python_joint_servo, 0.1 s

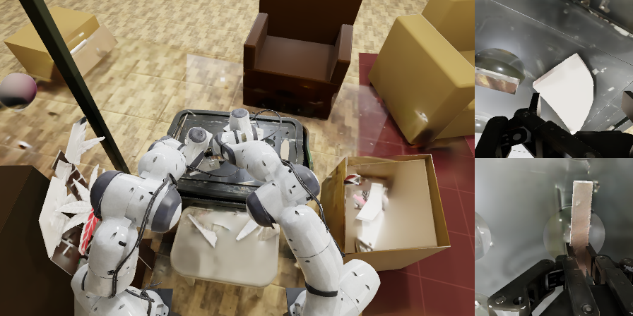R joints 38 50 -21 -82 20 128 -73, 671 -49 34, 0 0 -100, -99 12 0, 16. L joints -40 30 24 -117 8 158 -49, 640 163 80, 30 16 -94, -34 94 6, 88. Camera -95 -40 1177, 56 0 -83, -1 -100 -1
right.servo_j([0.668, 0.877, -0.361, -1.423, 0.351, 2.240, -1.278])
right.gripper.move(0.016)
left.servo_j([-0.705, 0.517, 0.420, -2.038, 0.145, 2.751, -0.855])
left.gripper.move(0.088)

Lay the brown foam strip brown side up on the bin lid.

right.servo_j([0.655, 0.895, -0.350, -1.405, 0.354, 2.250, -1.283])
right.gripper.move(0.000)
left.servo_j([-0.695, 0.559, 0.423, -1.988, 0.118, 2.737, -0.894])
